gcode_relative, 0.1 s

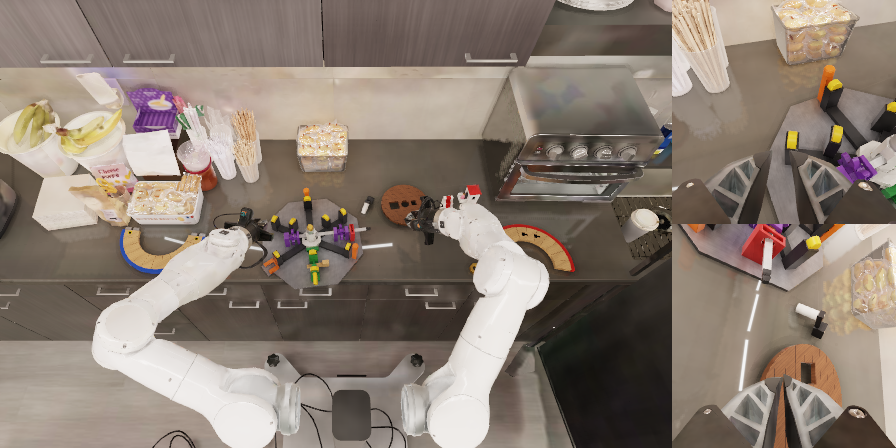R 589 -191 98, 48 50 -72, 78 13 61, 0. L 562 268 134, 75 -20 -63, -27 -96 -2, 14. Camera -111 26 1234, 51 1 -86, 1 -100 -1

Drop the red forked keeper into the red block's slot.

T1 G91 G1 X0.7 Y-11.9 Z1.7 A-3.0 B-0.8 C0.8 S0.0
T2 G91 G1 X-1.8 Y15.5 Z4.2 A0.0 B0.1 C-3.1 S14.5
